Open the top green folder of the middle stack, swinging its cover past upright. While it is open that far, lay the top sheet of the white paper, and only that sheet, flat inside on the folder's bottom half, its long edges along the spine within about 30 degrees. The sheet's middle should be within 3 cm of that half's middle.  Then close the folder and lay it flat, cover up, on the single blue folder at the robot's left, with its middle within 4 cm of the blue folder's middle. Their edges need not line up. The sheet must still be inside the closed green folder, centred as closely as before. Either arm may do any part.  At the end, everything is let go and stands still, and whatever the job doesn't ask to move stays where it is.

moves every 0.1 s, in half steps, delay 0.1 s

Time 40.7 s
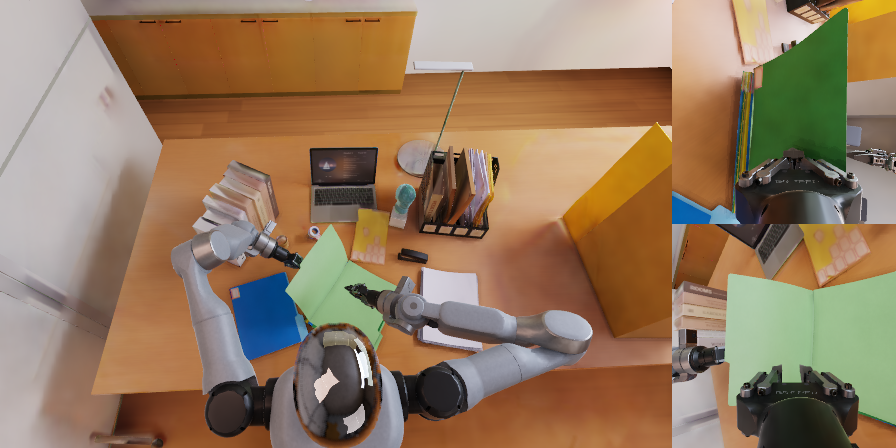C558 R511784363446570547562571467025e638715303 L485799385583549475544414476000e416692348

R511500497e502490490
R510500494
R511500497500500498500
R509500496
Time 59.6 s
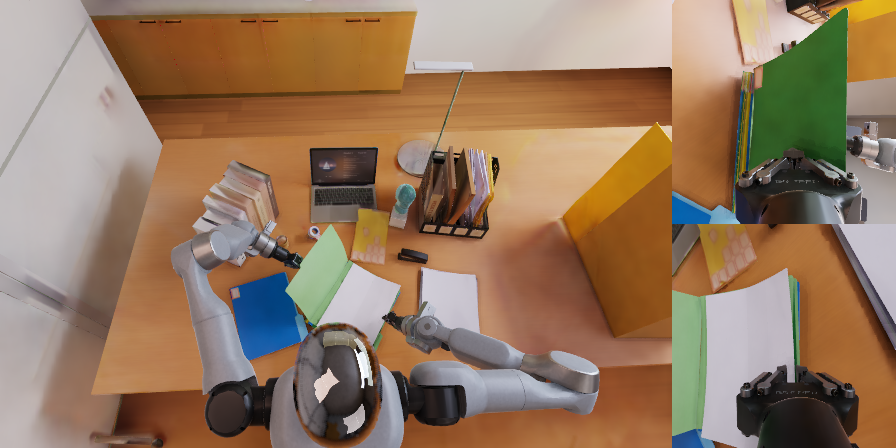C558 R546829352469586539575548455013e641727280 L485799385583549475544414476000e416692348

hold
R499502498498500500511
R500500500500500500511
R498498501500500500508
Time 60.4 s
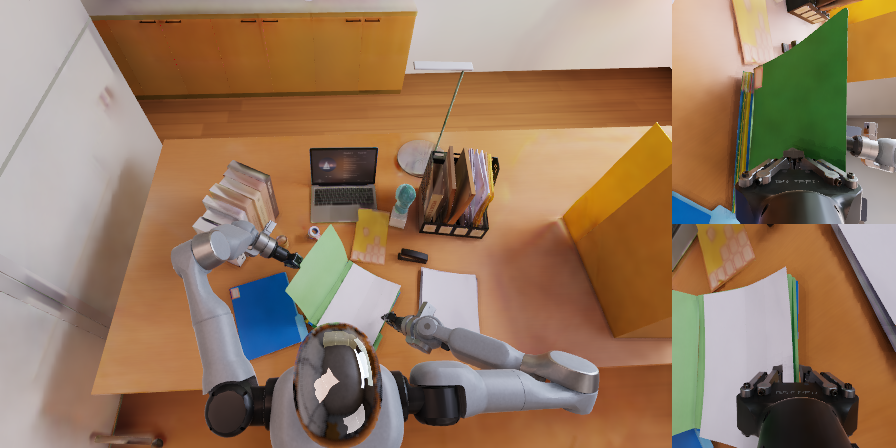C558 R546830352469587539575547454024e641727279 L485799385583549475544414476000e416692348

R513478491500500500514
R529456483500500500514
R516430494507500506517
R494414507511500513510
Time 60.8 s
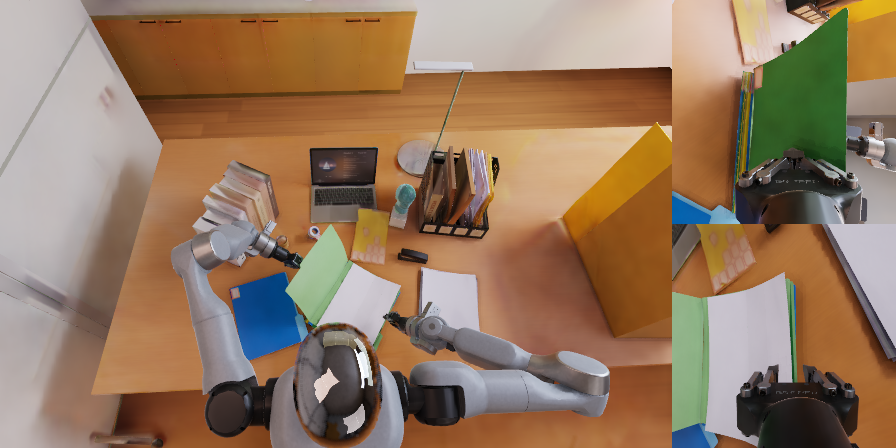C558 R549823350468586539574549454037e642718277 L485799385583549475544414476000e416692348

R475402516512498518511
R470398521513498520507
R481438516510500511500
R499484504
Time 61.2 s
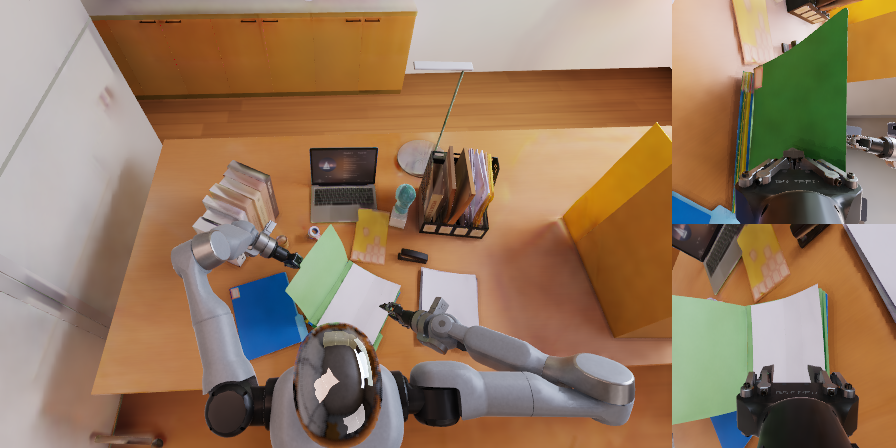C558 R544805353457578546567561459050e642703273 L485799385583549475544414476000e416692348

hold
hold
hold
R479482511503498505500
R459464524504498509500
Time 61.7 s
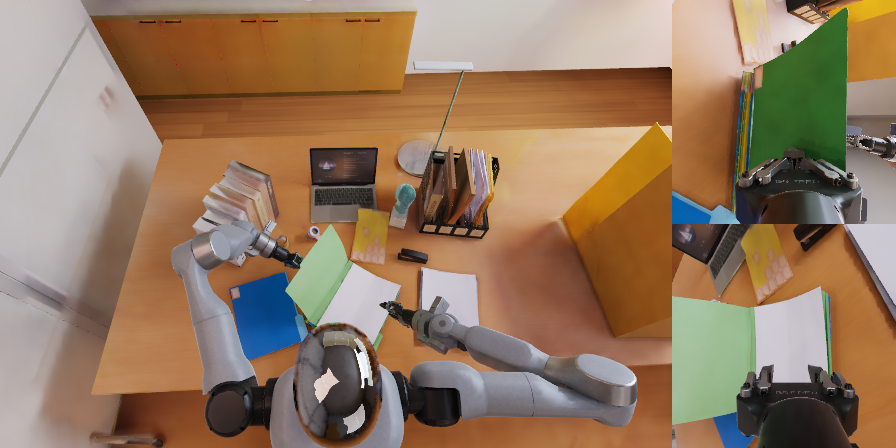C558 R543803354457577547567562459050e641703273 L485799385583549475544414476000e416692348

R449456528505498512500
R449454530507498512500
R449456530505498512500
R451456531506498510500
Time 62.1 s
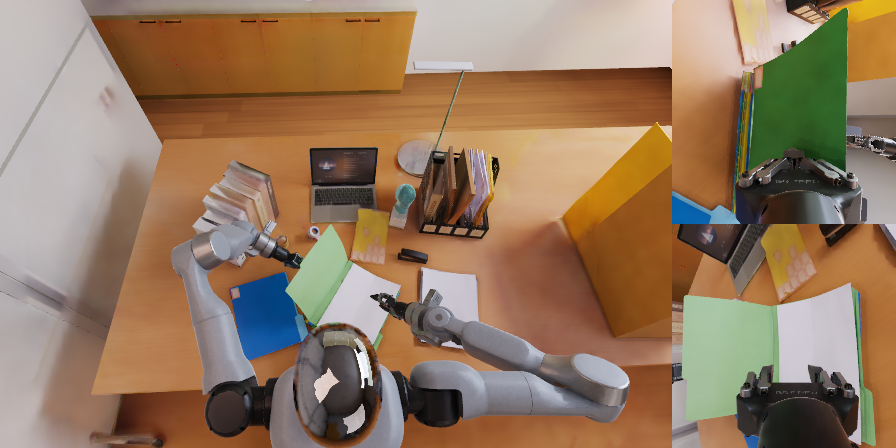C558 R534795359451572548563568462050e642711275 L485799385583549475544414476000e416692348

R450456533506500510500 L516496496
R448454532505500512500 L533492494
R449454530507498512500 L542486490
R452458533508498510500 L538490487
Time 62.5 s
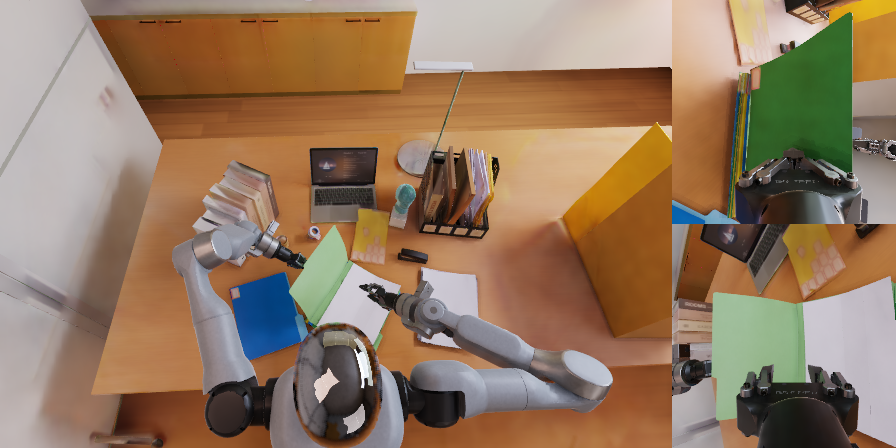C558 R523787365445567550558574465050e642723280 L489798384583550475544414476000e418691348

R450458535505498512500 L537492485
R450458533505500512500 L535494486
R450464535506500510500 L533496484
R444468535504500507500 L532500479
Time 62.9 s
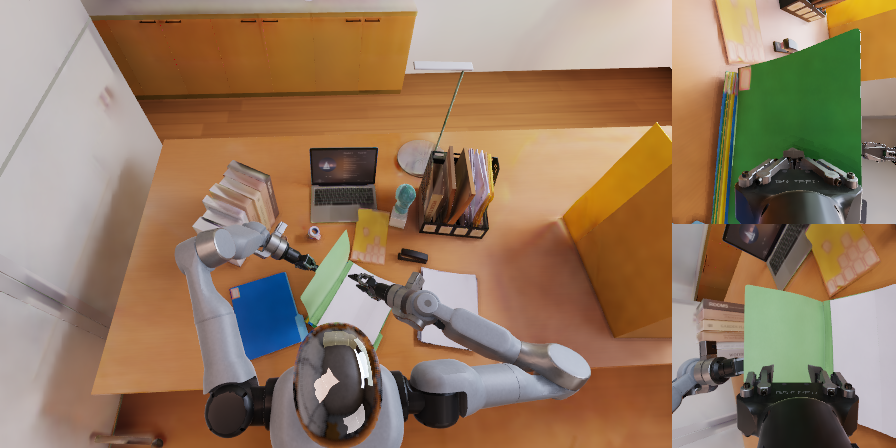C558 R513779371440561552552579468050e639736288 L496797382583550475544414476000e420688349

R455476530503500505500e464578544 L525500482
R478488513e479546517 L530500481
R497498505 L537502478
R526516488501500502500 L507508496504488493514
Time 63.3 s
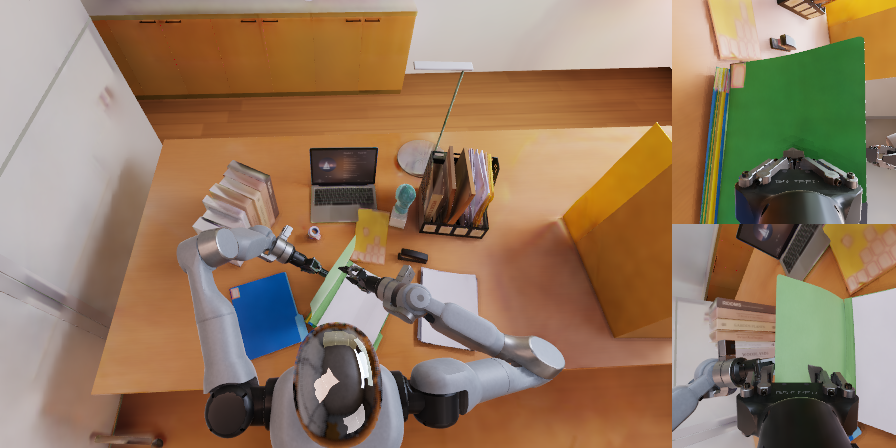C558 R506775375438558553550581470050e634747294 L502798379583550475545414476000e421687348

R546528473 L468518519507478487507
R544532474 L461520515502482490505
R539530475500502502494 L470522511502484490500
R547532471502500507494 L465518524507478487500
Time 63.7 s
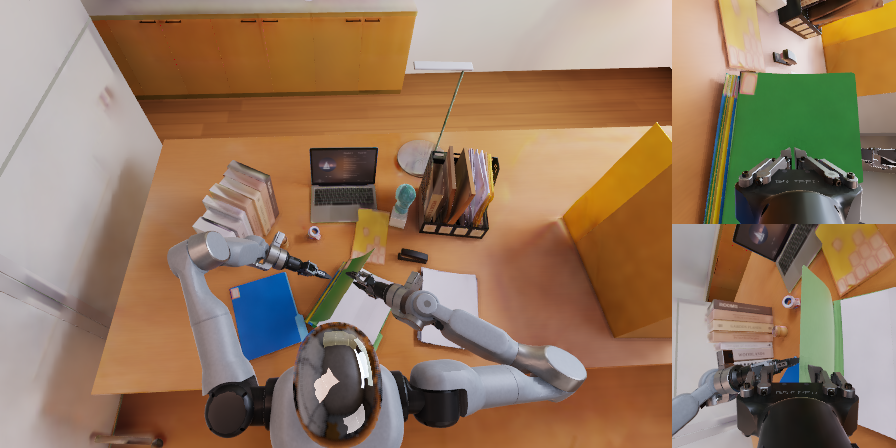C558 R513778372437555554548583472050e639736285 L498800382589545487541412477006e414690347

R544538472 L465520516504482493505
R544544474500502500494 L472520511504484493508e449532483
R544546472503500505495 L475518518507480489507e439542478
R551558470499500504500 L468524512505480489500
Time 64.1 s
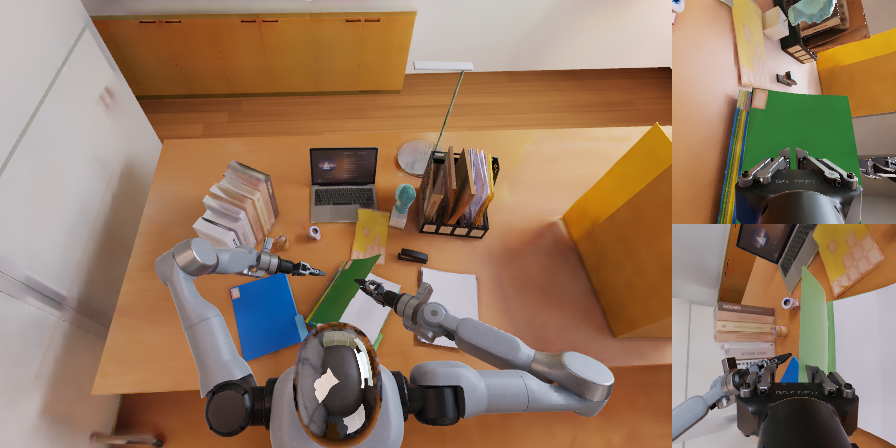C558 R520783367434550556544586475042e642719278 L491804387592539502538410478011e406696345

R548562473501502504493 L479524509502486490505
R546566473502502507493 L482526512501490490505
R542564474500502506495 L481526512502490492500e474548489
R541566477501502504492 L483532510500494492505e479554493
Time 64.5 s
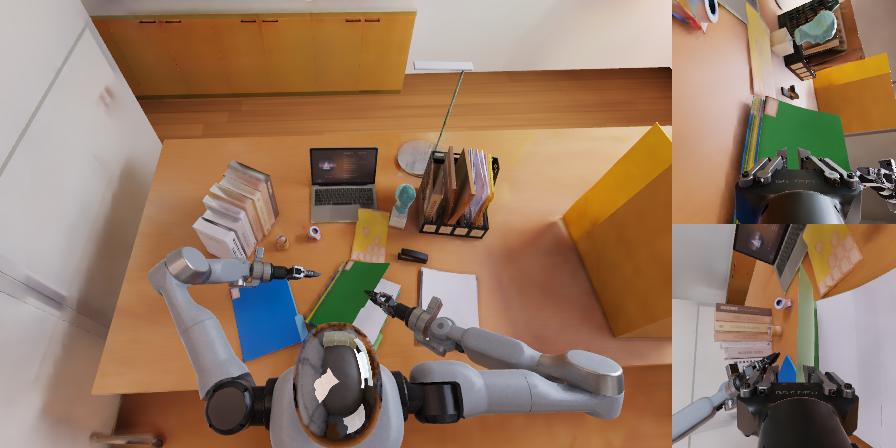C558 R528793362431545557539589477034e642710276 L487809389594532511534408480016e399705343

R538568479502500507493 L486538507496498491500
R534560482500500506495 L490536506495500495500
R529562485500502506492 L490540506495502495500
R524564488504502507493 L493548504494502490500
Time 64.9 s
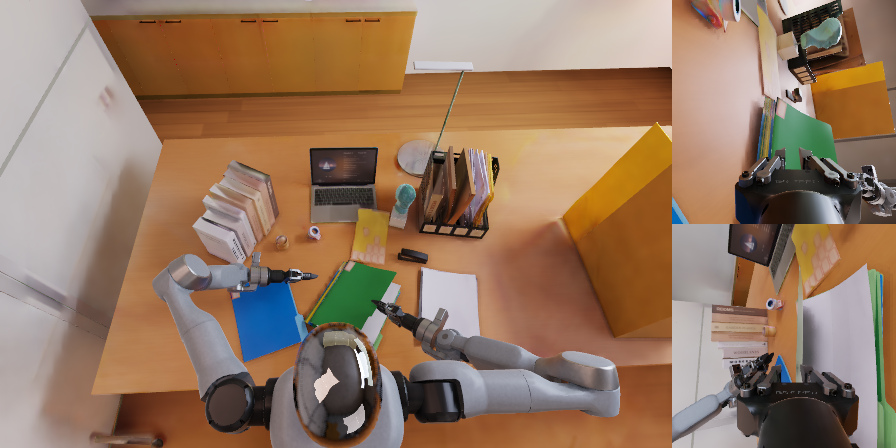C558 R534804358429539559534592480026e642713277 L484815390596527512529406483020e398715342

R526574486502502507490 L489562501494500490507
R526574486502500507493 L489560503494500492507
R519554490501500504481 L492534506497500495505
R512536495500502500484 L496510507e495518495
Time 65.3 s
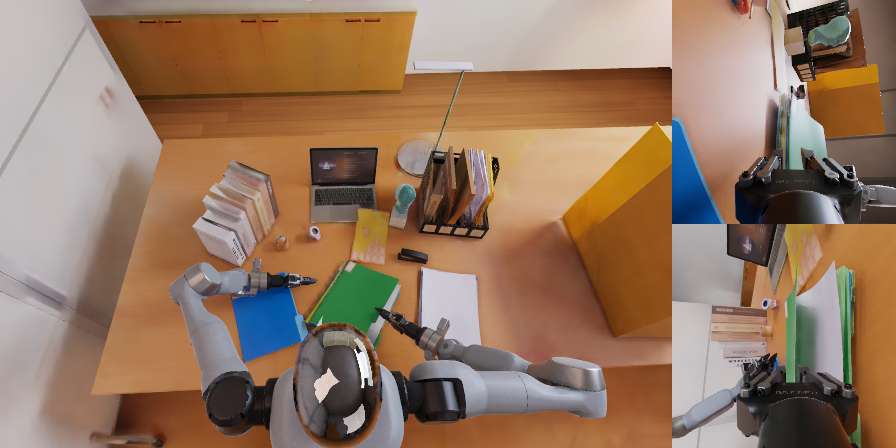C558 R538816356427533560529594483012e642723276 L483826389597521510522403487026e402729344

R505514497500500500493 L499498506e491504494
R501508496
R493504504
R483502508
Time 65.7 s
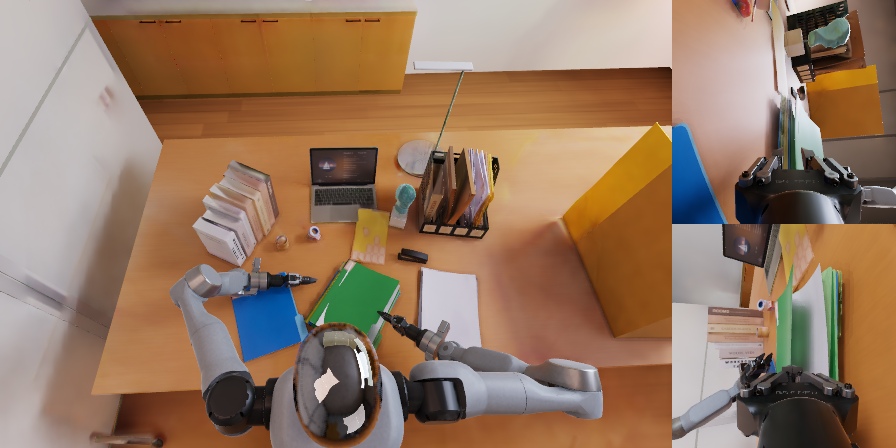C558 R539819356427533560529594483001e642726276 L483826390597520510522403486026e402731343

R478498513
R478496513
R478496513
R478496513
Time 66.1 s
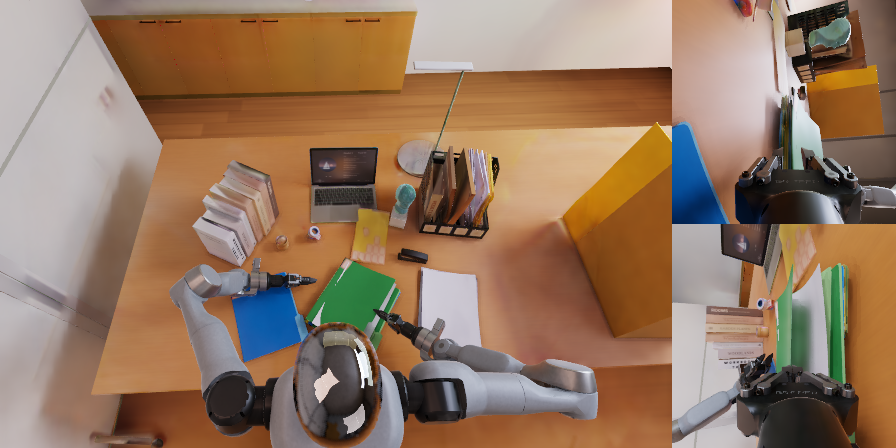C558 R535819358427534560529594482001e641729276 L483826390597521510522403487026e401731343

R483488510500500498522
R490482506499500498522e501492494
R498498500496500493520
R503522497494500490507
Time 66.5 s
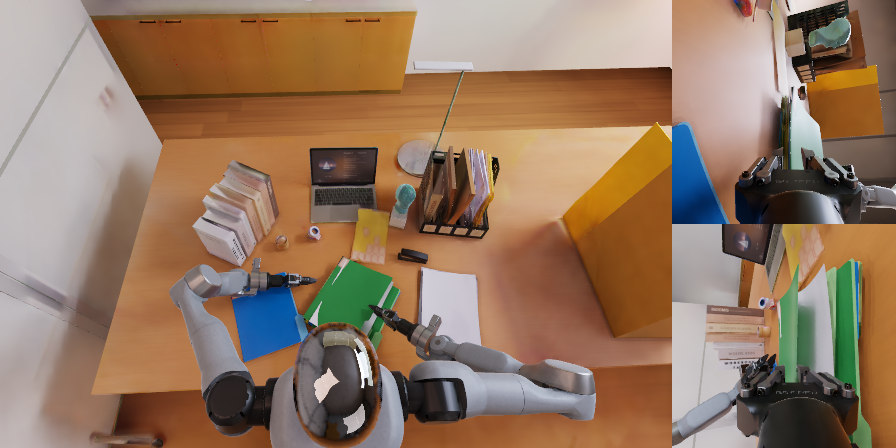C558 R532818360428536560531593482020e641731276 L483826390597521510522403487026e401731343

R513522491494500490505
R519518488496500493500
R532510479496500493500
R540508473495500495500
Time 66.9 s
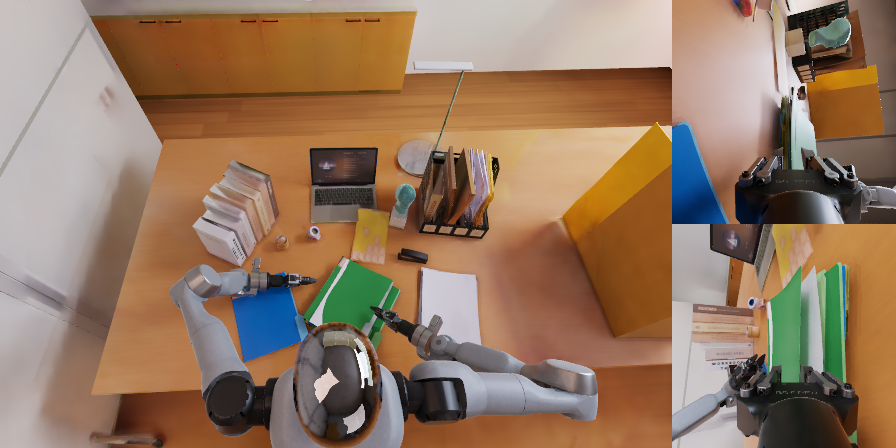C558 R535821358430542558536591479027e641727276 L483826390597521510522403487026e401731343

R547486469492500490508
R550470465489500485508
R548454467490498483513
R541456469490498483509
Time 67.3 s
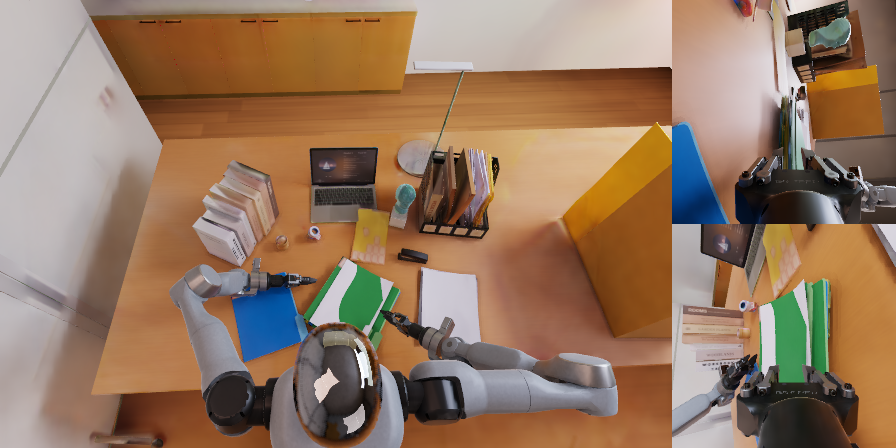C558 R545817353434550556543586474035e642711277 L483826390597521510522403487026e401731343

R534460474491498485506
R517474484494500490500
R516480487496500493508
R516478487496500493508
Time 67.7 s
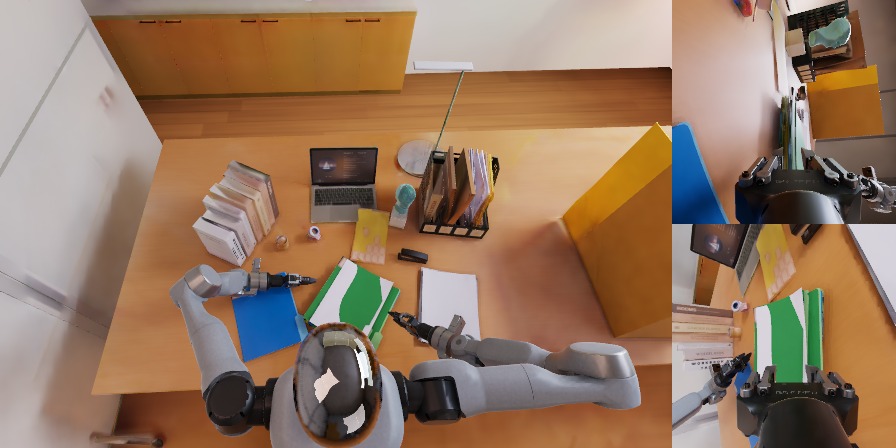C558 R550810349439559553551581469044e639693279 L483826390597521510522403487026e401731343

R519480488496500493506
R513484489495500495500
R513486491497500495500
R510488492497500495500
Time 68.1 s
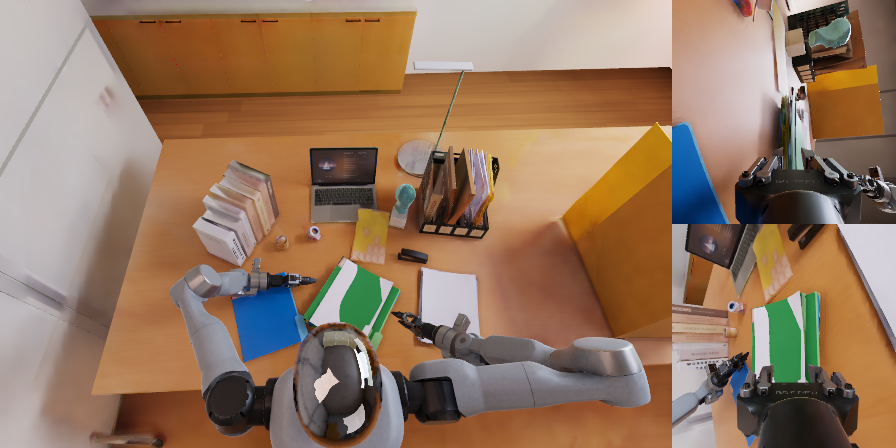C558 R554807347442563552554577467050e636684279 L483826390597521510522403487026e401731343

R508492494
R507494496499498498500
R507492496497500497500
R509492496
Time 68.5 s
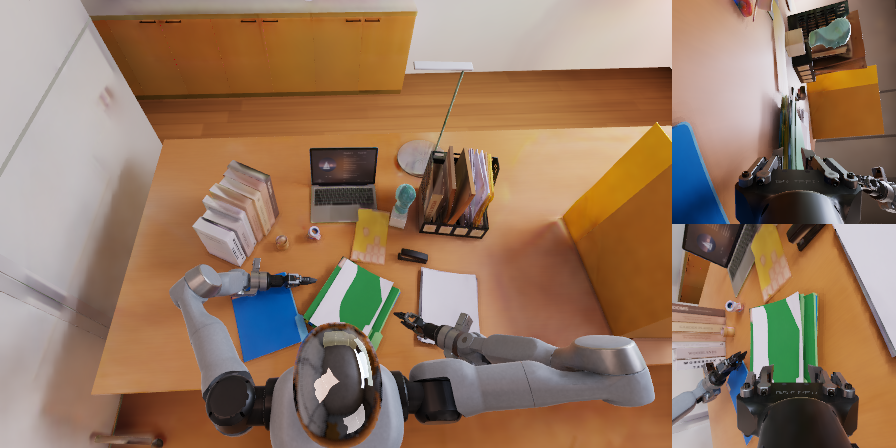C558 R555805346443565550556576466050e635679279 L483826390597521510522403487026e401731343

R505492495499500498500
R505496497
hold
hold
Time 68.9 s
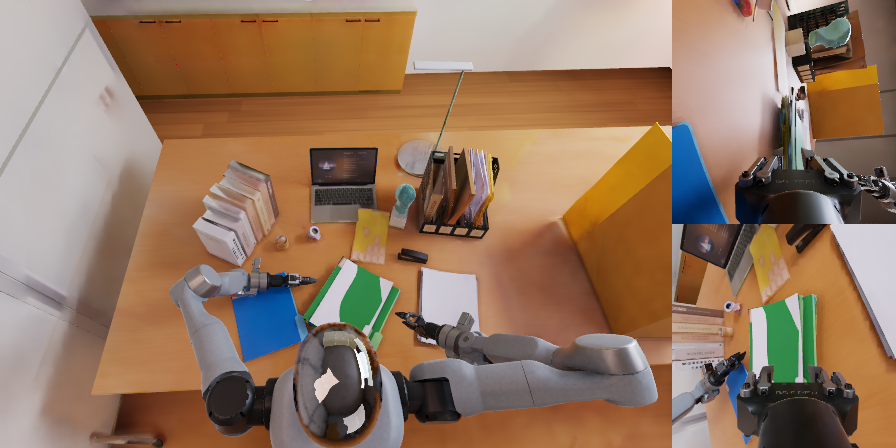C558 R556804345444566550557575465050e633676279 L483826390597521510522403487026e401731343

hold
L515502489
L532502481
L538498479
L536494482
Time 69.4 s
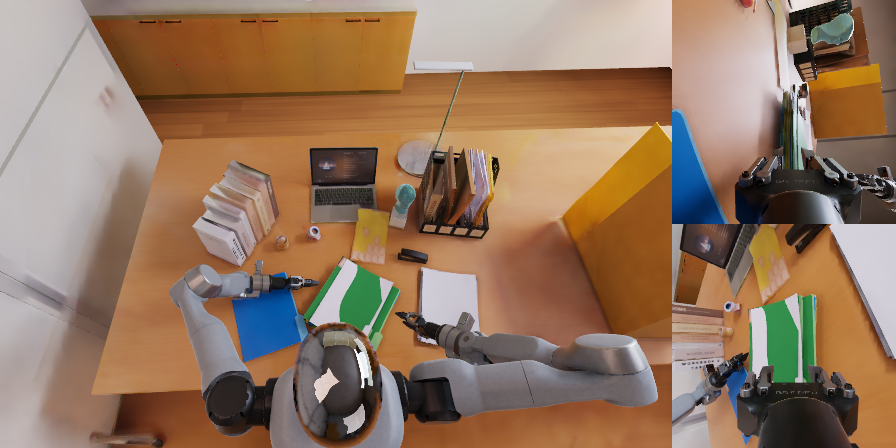C558 R556804345444566550557575465050e633676279 L486828387597521510523403487026e401731343

L531496483
L529496485
L520496493
L518496494
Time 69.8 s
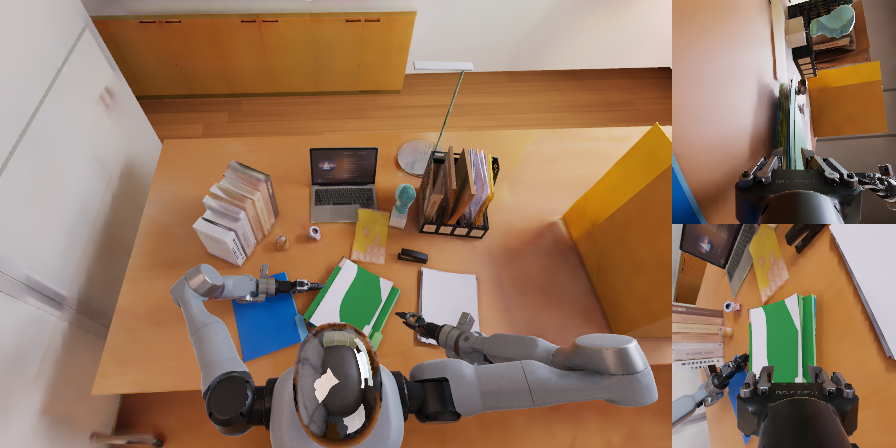C558 R556804345444566550557575465050e633676279 L491828384597521510522403487026e402730343

L516496494
L517496492
L516494496
L511494499
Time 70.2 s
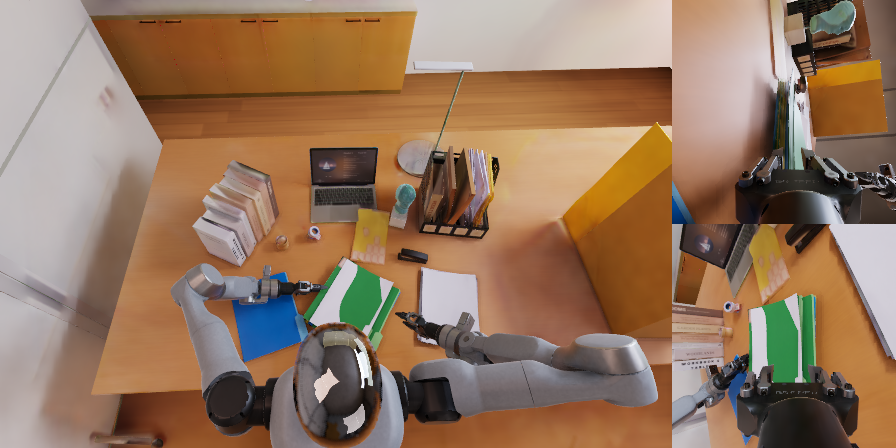C558 R556804345444566550557575465050e633676279 L493828383597521510522403487026e402730344

L506498501500500500488
L503504505500500500488
L503506505500500500477
L501508504500500500483
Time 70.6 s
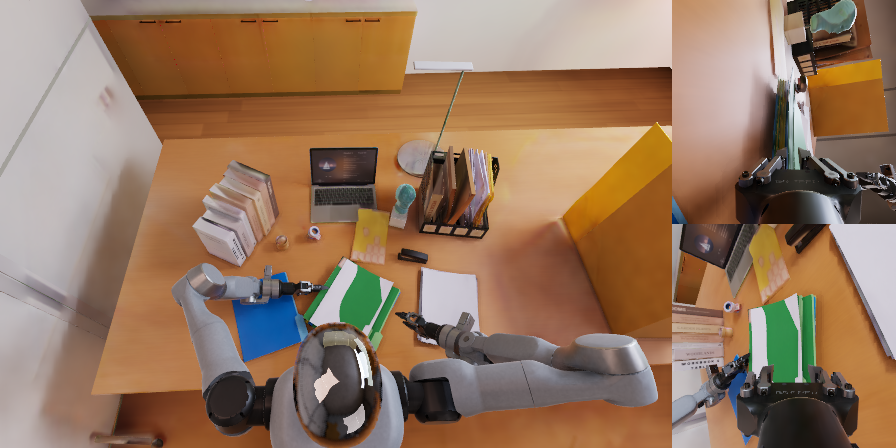C558 R556804345444566550557575465050e633676279 L494829383597521510522403487013e403730344

L501502502500500500493
hold
hold
hold
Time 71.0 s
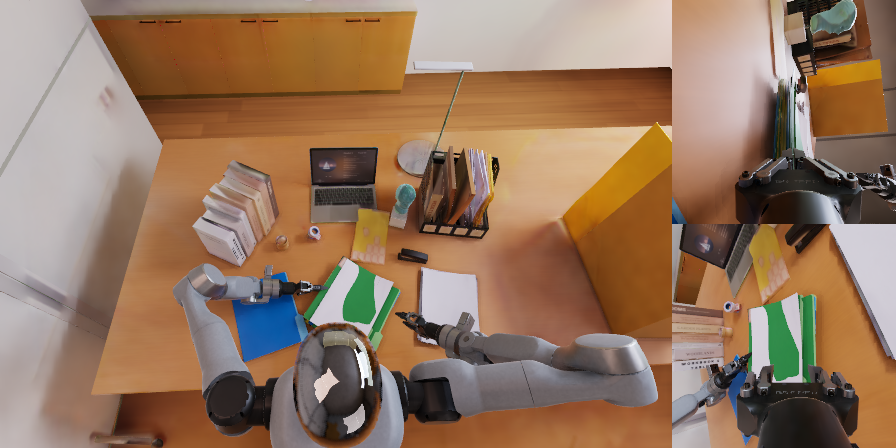C558 R556804345444566550557575465050e633676279 L494829383597521510522403487003e403731344

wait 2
L498488501497500495498
L495474503496500491498
L488464507496500491498
L484458513496500491499
L479450519498500493499
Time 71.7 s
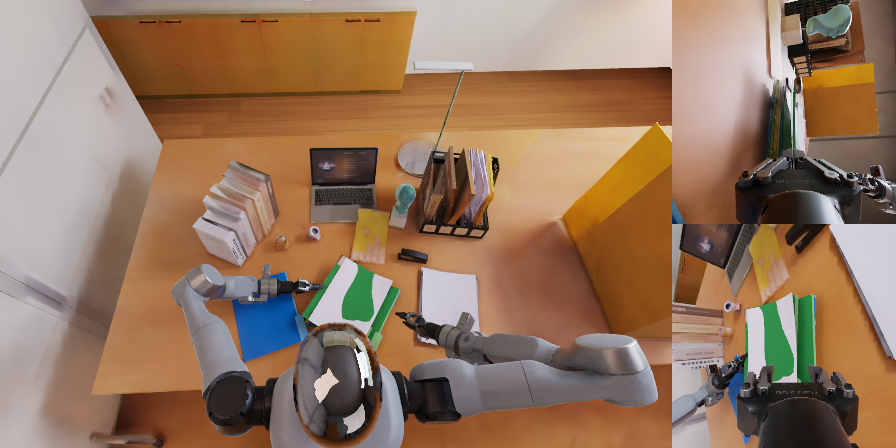C558 R556804345444566550557575465050e633676279 L493825384598517509518402490003e402730344

L474450520
L482466512
L498484501
L503494495
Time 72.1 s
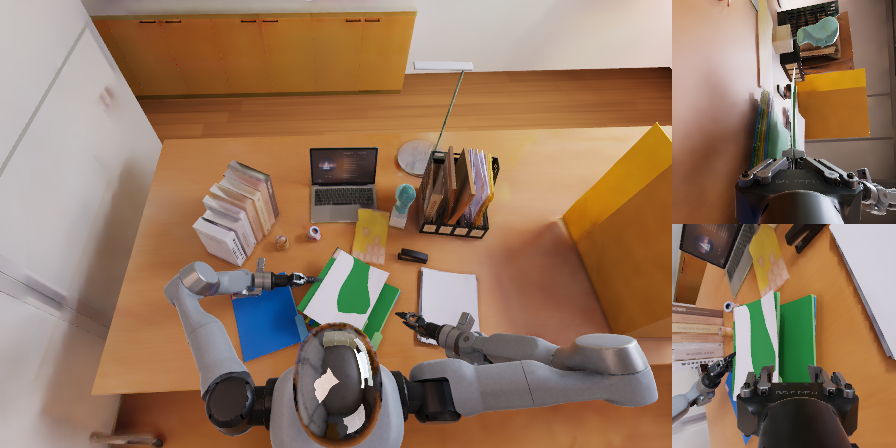C558 R556804345444566550557575465050e633676279 L489818387598516509516402491003e400726343

L502494499
L500494498
L500494498
L500496500
hold
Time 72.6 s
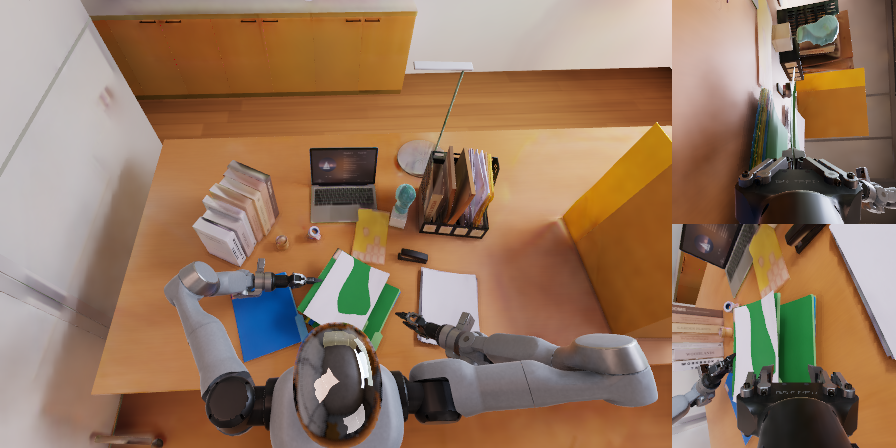C558 R556804345444566550557575465050e633676279 L489817386598515509516402491003e400726343

hold
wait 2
L474500489500492498499
L446500478500482500499
L430502468498478500499
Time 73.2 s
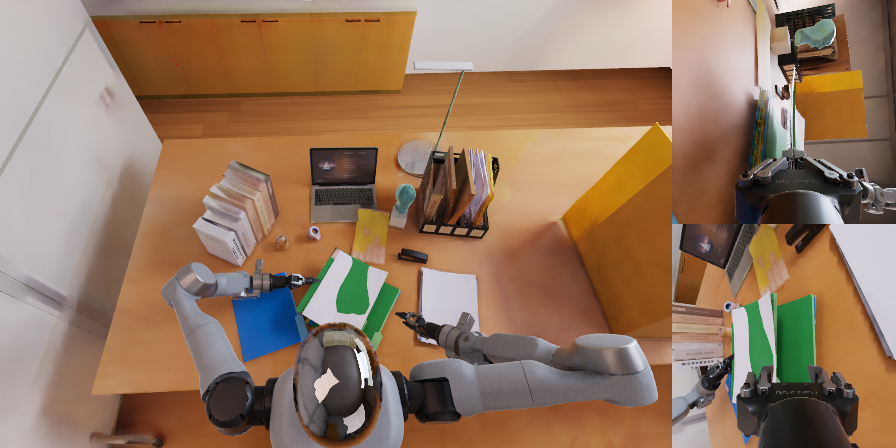C558 R556804345444566550557575465050e633676279 L485817386598514513516402491003e397725341

L465498477498490500499
L468498479498490500499
L452494479500484500499
L432504468498478500499e440492443
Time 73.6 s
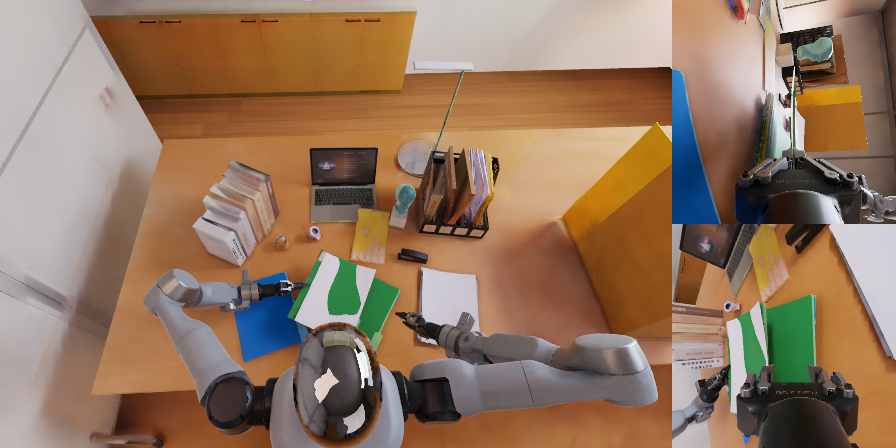C558 R556804345444566550557575465050e633676279 L475817381596515523517402493003e388722335

L464502478498488500499e464498464
L466498479500488500499
L450496477500484500499
L432504466498480500499
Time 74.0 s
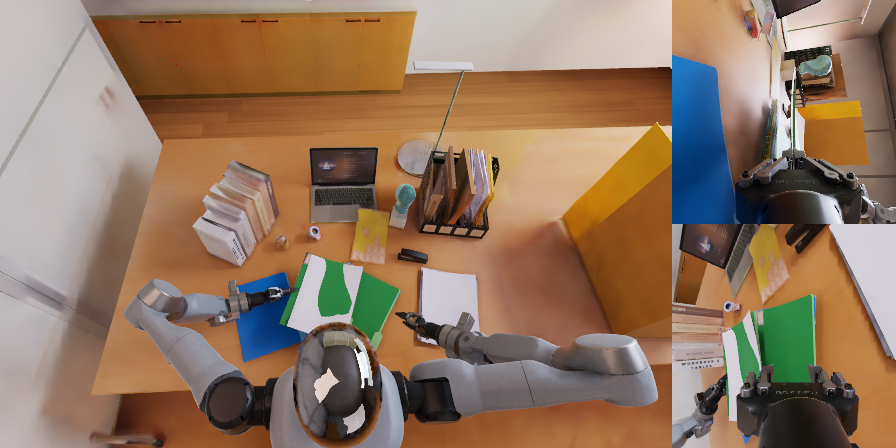C558 R556804345444566550557575465050e633676279 L464817377593515534518402495003e379721326

L438502468500480500499
L438498470500480500499
L436498469498480500499
L438498470500480500499
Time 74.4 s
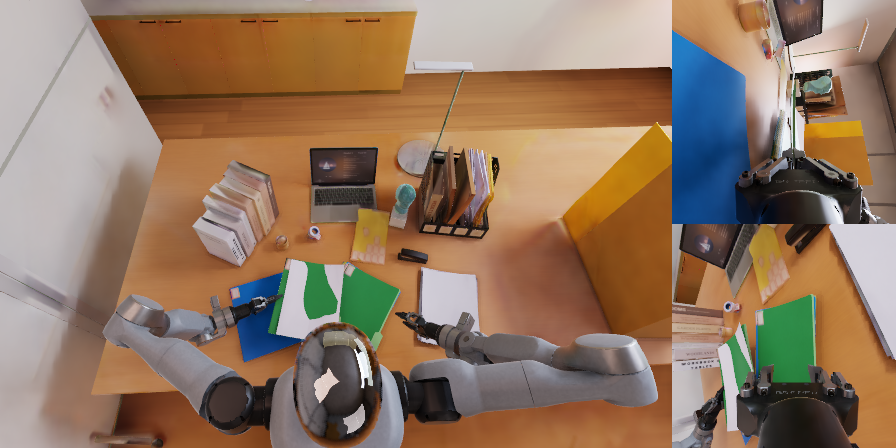C558 R556804345444566550557575465050e633676279 L450817371587515547519402498003e371719315

L438500470500480500499
L437500471500480500499
L463498482500488500499
L463498482500488500499
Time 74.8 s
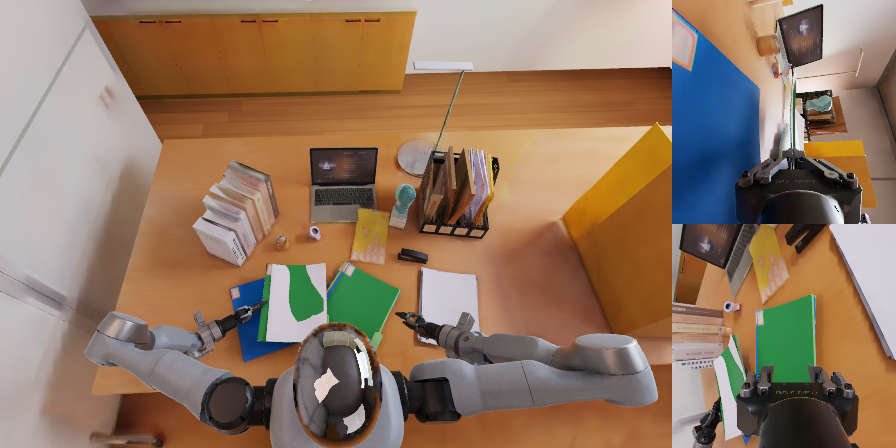C558 R556804345444566550557575465050e633676279 L437817365580516559519402500003e365718304

L447496480500484498499
L432504468498480500499
L433506470500478502499
L433504470500478500499
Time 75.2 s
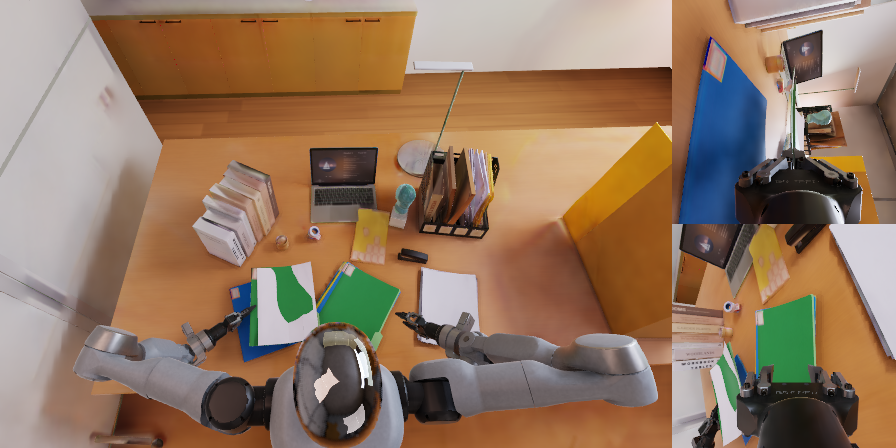C558 R556804345444566550557575465050e633676279 L426817361572515568519402502003e362717296

L441504472500480500499
L442524475499486506499
L448532478498492510499
L464526487498496508499
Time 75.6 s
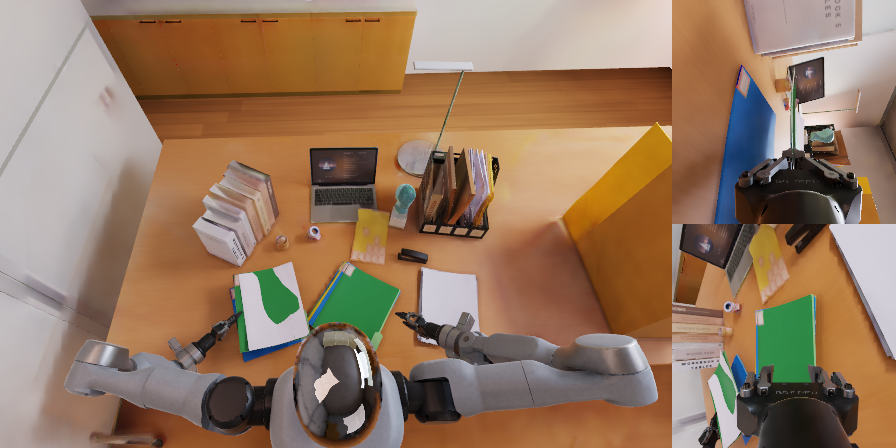C558 R556804345444566550557575465050e633676279 L414819356563517576520402505003e360718289

L473526491498498508499
L479532495498500508499
L480530497498500508499
L486522497499500506499
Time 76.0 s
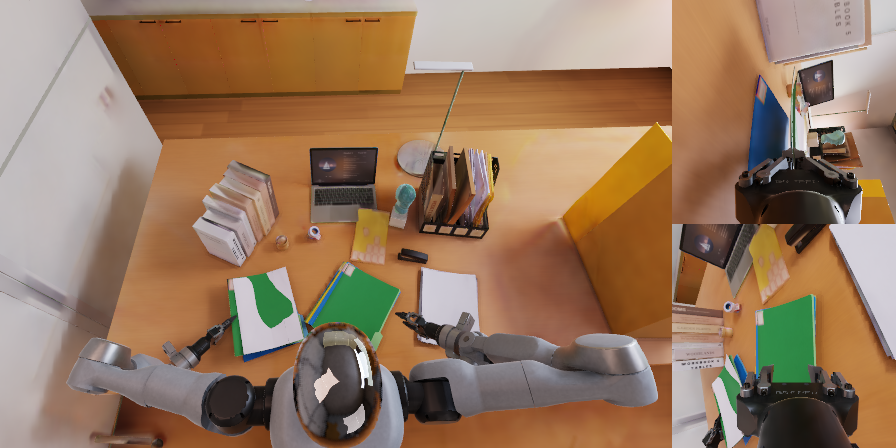C558 R556804345444566550557575465050e633676279 L409825354561521576525403506003e361719290

L492520498
L498518501499500504499
L499518496e506506518
L497512497
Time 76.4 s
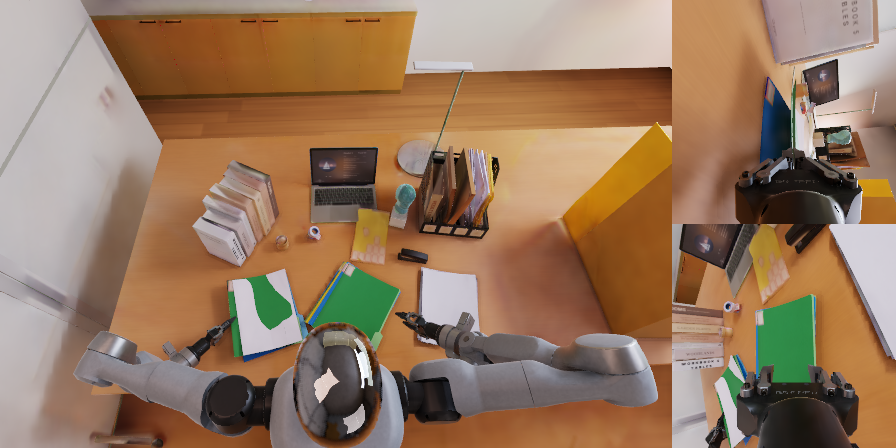C558 R556804345444566550557575465050e633676279 L407828354561523576527404507003e362721295

L500510498
L499514496499500504499e508506518
L499516496e507506520
L499514498
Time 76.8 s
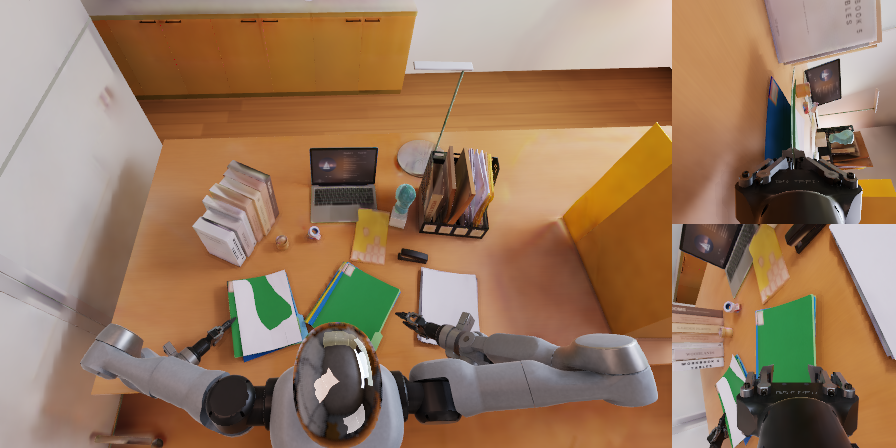C558 R556804345444566550557575465050e633676279 L407830354560523576528404507003e364723300

L499514496e508506518
L498512493e497500495
L498510493e492496482
L498508493e491496479
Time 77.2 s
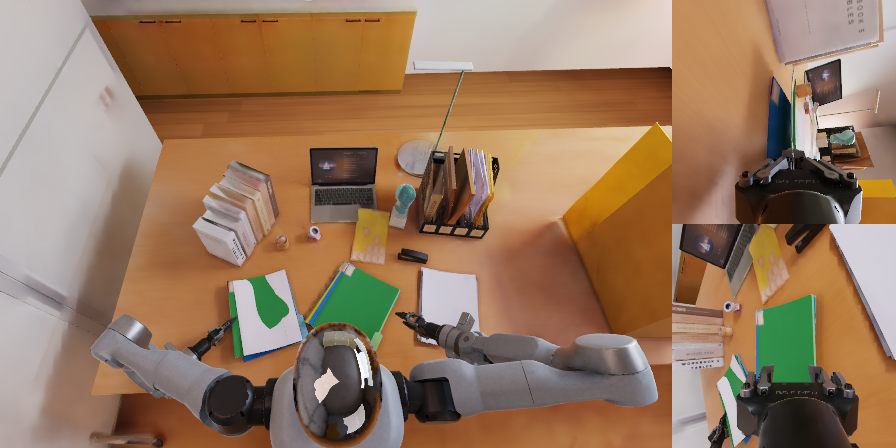C558 R556804345444566550557575465050e633676279 L408831355560523576528404507003e366724306

L498508493e491496479
L497508495e490496481
L499506498e490496481
L499504498e491496479
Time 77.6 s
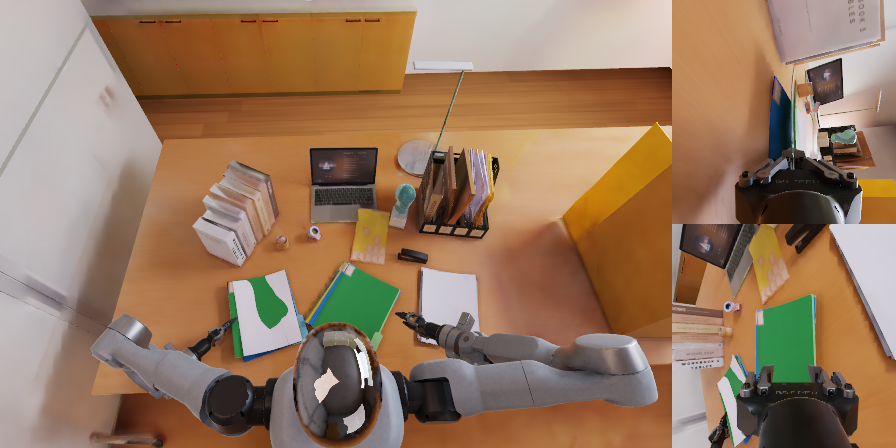C558 R556804345444566550557575465050e633676279 L407831354560524576529405507003e366724306

Le491496479
Le491496479
Le491496479
L500504500500500502514
L500506500500500502511
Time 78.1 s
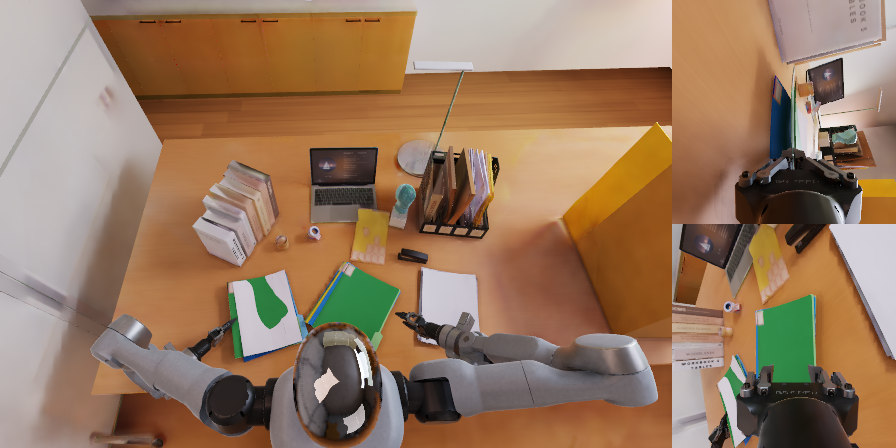C558 R556804345444566550557575465050e633676279 L407832354560525576530405508004e366724306

L501500502502500499521
L503498505502502499514
L501498504502500499510
L503496505
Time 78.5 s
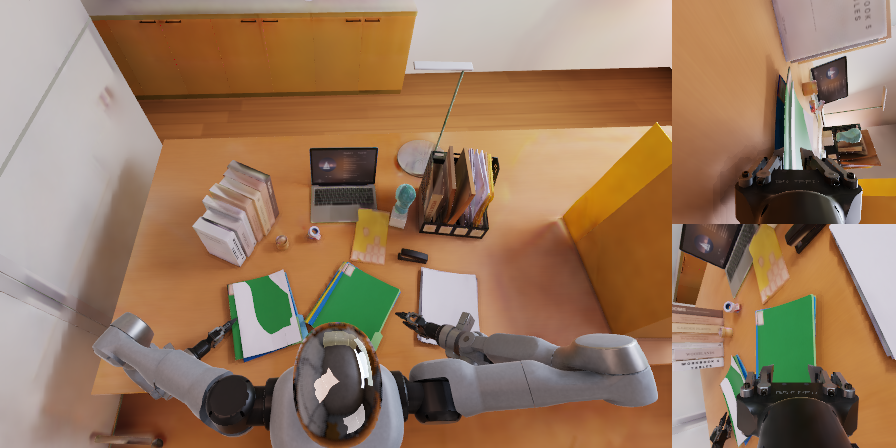C558 R556804345444566550557575465050e633676279 L407833353560527575531405509025e367724307

L484494500
L466492495
L456472493503496505513
L460448494502494509513
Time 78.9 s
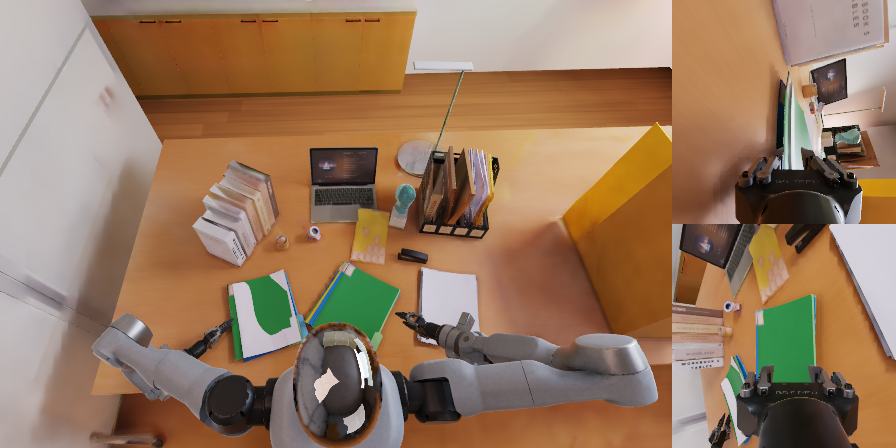C558 R556804345444566550557575465050e633676279 L402832352560527576532405509028e366722305

L472416497502490515530e467388413
L480396499501486519524e485366436
L494424500504488509515e497414470
L506462501e502462492
